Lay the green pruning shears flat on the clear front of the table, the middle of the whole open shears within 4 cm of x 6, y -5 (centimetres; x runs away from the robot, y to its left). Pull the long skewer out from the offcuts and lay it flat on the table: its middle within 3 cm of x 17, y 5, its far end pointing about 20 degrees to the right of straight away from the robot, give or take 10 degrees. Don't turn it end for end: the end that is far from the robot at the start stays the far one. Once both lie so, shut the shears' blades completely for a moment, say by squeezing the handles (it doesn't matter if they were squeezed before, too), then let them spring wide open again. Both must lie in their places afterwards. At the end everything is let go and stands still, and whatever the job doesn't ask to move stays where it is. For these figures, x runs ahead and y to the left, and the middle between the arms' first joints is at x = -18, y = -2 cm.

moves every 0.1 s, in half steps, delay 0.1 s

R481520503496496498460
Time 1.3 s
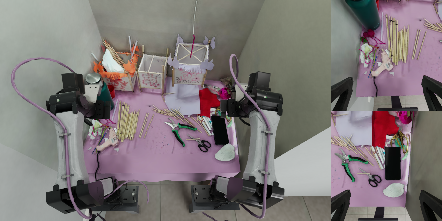C558 R571659349500589545600501499090 L433659348500590544600501498090

R461542505490494498460
R432576507483488496474
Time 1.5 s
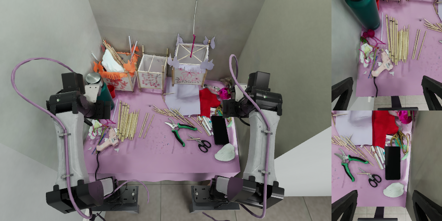C558 R570660349500590543600500500061 L433659348500590544600501498090

R414596512480486496494
R403612517479486495500
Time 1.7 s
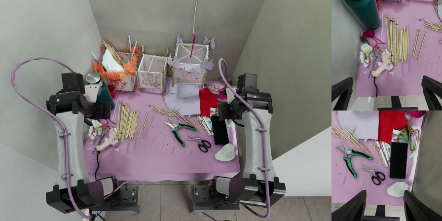C558 R563667349497593538600500507047 L433659348500590544600501498090

R398620524478488493500
R396624528478490493500
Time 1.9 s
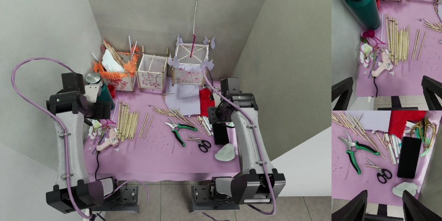C558 R554677349496595530599500514045 L433659348500590544600501498090

R395624529478490493500
R394624528478490493500
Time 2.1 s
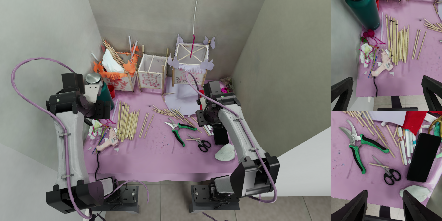C558 R545688350497598522598499520045 L433659348500590544600501498090

R391622528478490493500
R394620525479490495500
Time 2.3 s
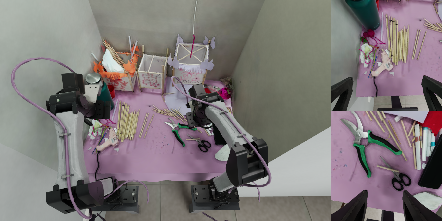C558 R536698352498599514597499525045 L433659348500590544600501498090

R398614521479490495500
R415586522486492496500
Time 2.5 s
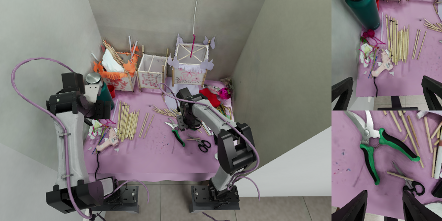C558 R527710353500600505595498530045 L433659348500590544600501498090

R426560523492494500500
R454526517
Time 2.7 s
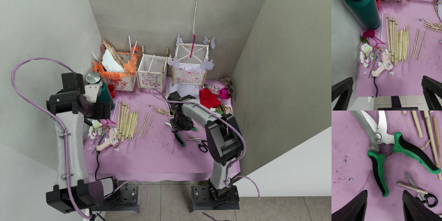C558 R521718354502600501594498533045 L433659348500590544600501498090

R475508508
R490498504
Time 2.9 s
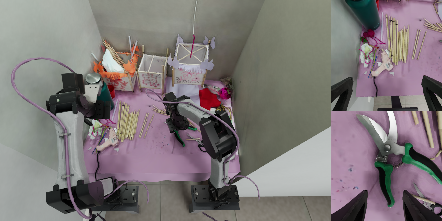C558 R518721356502600501594498534045 L433659348500590544600501498090

R494496500
R493496498
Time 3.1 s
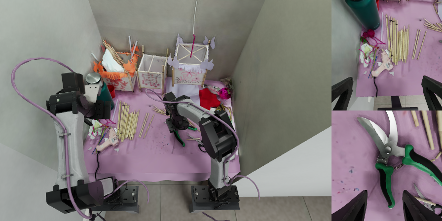C558 R517721356502600502594498534045 L433659348500590544600501498090

R493496498
R495498497
R498500494
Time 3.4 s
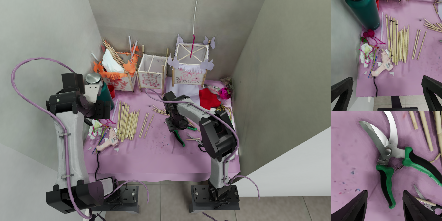C558 R517720357501600502594498533045 L433659348500590544600501498090

R500502492
R502502493
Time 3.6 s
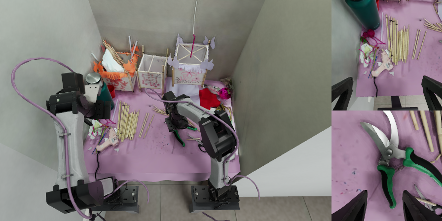C558 R516720357501600502594499533045 L433659348500590544600501498090

R502500496
hold
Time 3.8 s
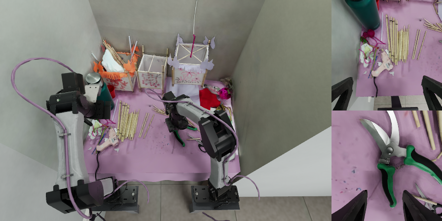C558 R517720356501600501594499533045 L433659348500590544600501498090

hold
hold
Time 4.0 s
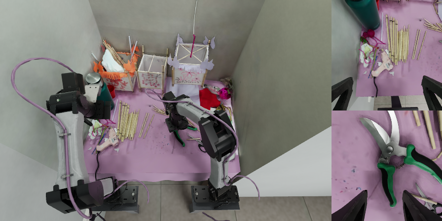C558 R517720356501600500594499533045 L433659348500590544600501498090

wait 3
R506520492
R512540484
R512556484
R509560489
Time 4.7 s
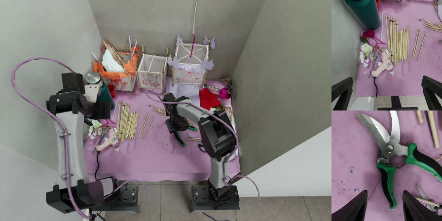C558 R517723354502600499594498533045 L433659348500590544600501498090

R500550503
R500546506
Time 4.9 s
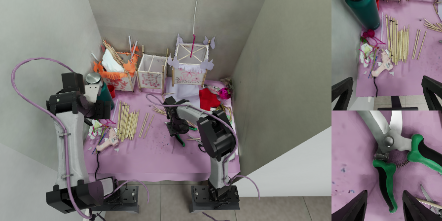C558 R518727353502600499594498533045 L433659348500590544600501498090

R501532501
R503520500
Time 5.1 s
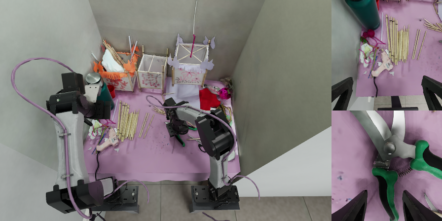C558 R518730354502600500594498533045 L433659348500590544600501498090

R504512499
R504510496
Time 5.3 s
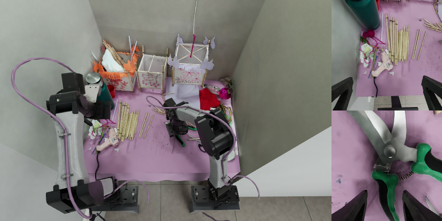C558 R517731354501600501594499533045 L433659348500590544600501498090

R506510495
R506508495
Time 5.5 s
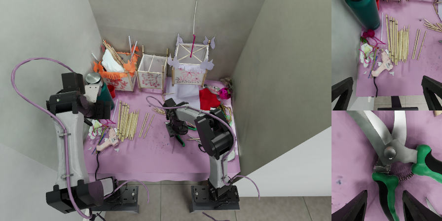C558 R518731354501600501594499533045 L433659348500590544600501498090

R504504496
R501502499
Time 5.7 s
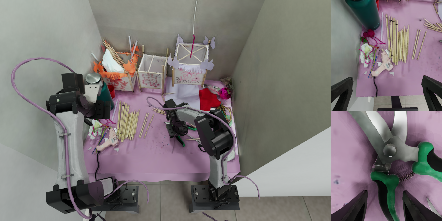C558 R518732354501600500594499533045 L433659348500590544600501498090

R503502500
hold
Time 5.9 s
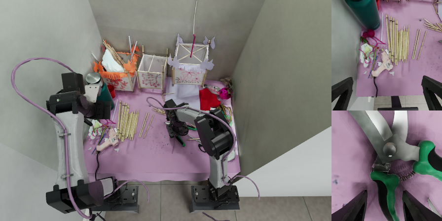C558 R518732354501600500594499533045 L433659348500590544600501498090

hold
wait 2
R501500499500502500460
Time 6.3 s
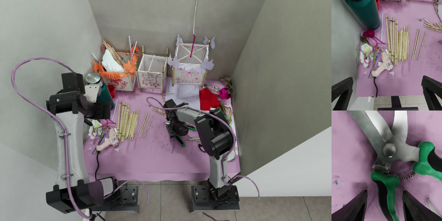C558 R518732354501600501594499533045 L433659348500590544600501498090

R501500499500502500460
R500500500500500500475
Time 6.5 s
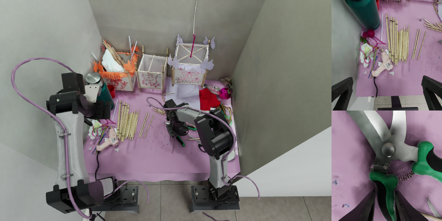C558 R518732354501600501594498533023 L433659348500590544600501498090

R499498499499500501479
R499498499499500501479
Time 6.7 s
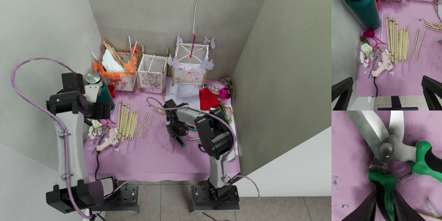C558 R518732354501600501594498533021 L433659348500590544600501498090

R499498499499500501479
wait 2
R499478499
R499458499
R481438482499514501490
R466420471501528501490
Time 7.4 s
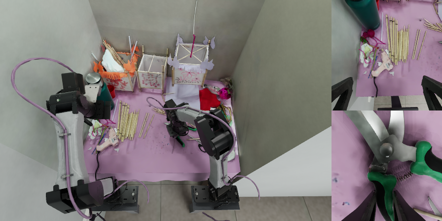C558 R518732352502600498594499533021 L433659348500590544600501498090

R435426451508554500490
R410440433511572501490
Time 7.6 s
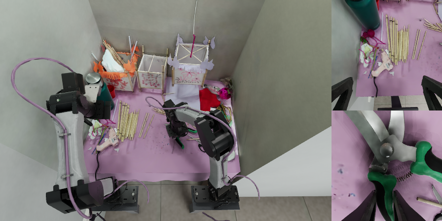C558 R516729349503600496596499527021 L433659348500590544600501498090

R401462419510586502490
R410478414508596500490
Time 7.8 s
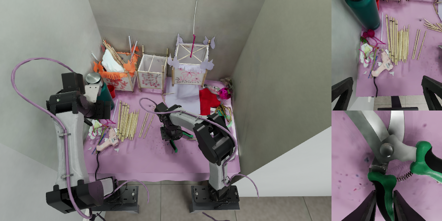C558 R507725342502600497599499514021 L433659348500590544600501498090

R441502440507584499490
R461518468508568500490
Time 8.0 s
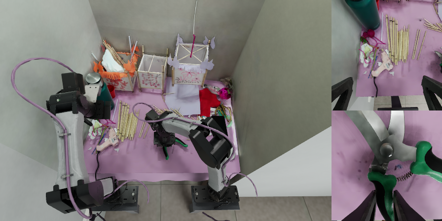C558 R500726334502600496600498496021 L433659348500590544600501498090

R482522498510546502490
R492526512510530502490
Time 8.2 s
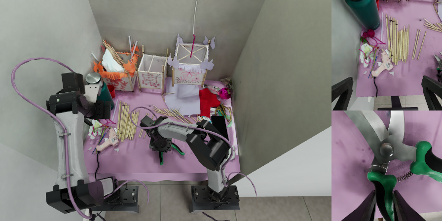C558 R497727330502600496598498482021 L433659348500590544600501498090

R495524515508518500490
R496522514508510500490
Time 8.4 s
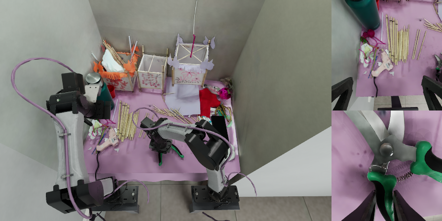C558 R497730330501600496597498475021 L433659348500590544600501498090

R498512515508506500490
R499504514508504500490
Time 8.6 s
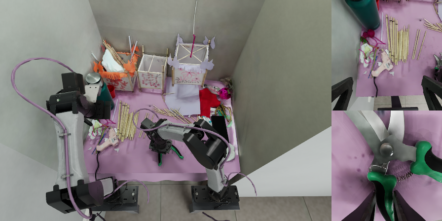C558 R497732330501600496596498473021 L433659348500590544600501498090

R499502514507504499490
R499502511507504499490
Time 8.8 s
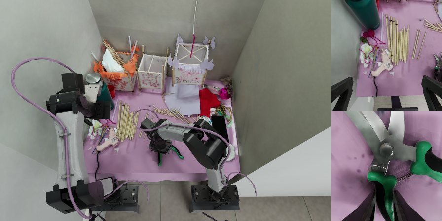C558 R497732330501600496596498473021 L433659348500590544600501498090

R501500513507504499490
R501502513507504499490
R502502511507502499490
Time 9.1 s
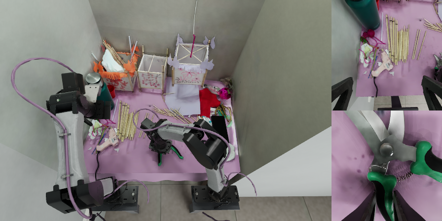C558 R497732331500600496596499472021 L433659348500590544600501498090

R502502509
R504500507
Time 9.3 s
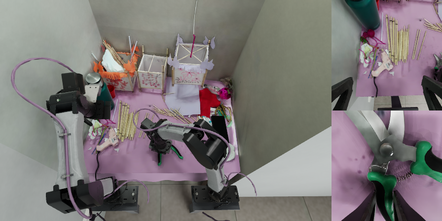C558 R496732331500600497596499471021 L433659348500590544600501498090

R504500504
R504500502
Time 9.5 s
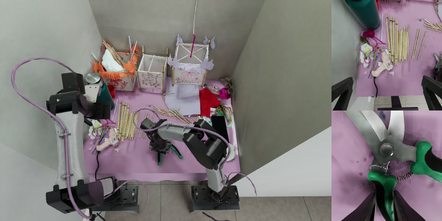C558 R496732332500600499596499471021 L433659348500590544600501498090

hold
hold
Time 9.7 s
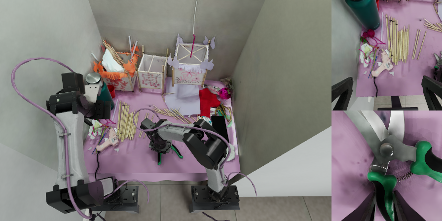C558 R496732332500600499596500471021 L433659348500590544600501498090

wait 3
R503500500500500500517
R501500501500500500517
R501498501500500500515
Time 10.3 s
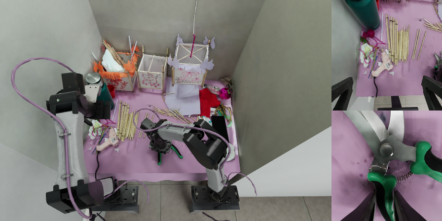C558 R497732332501600500596499471029 L433659348500590544600501498090

R494494500
R493494498
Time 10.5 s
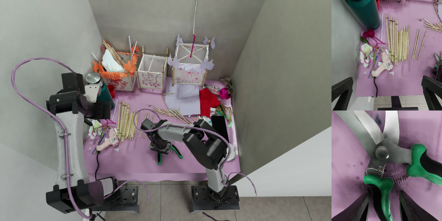C558 R497733332502600501596498471037 L433659348500590544600501498090

R492494497
R492472497
R492450497
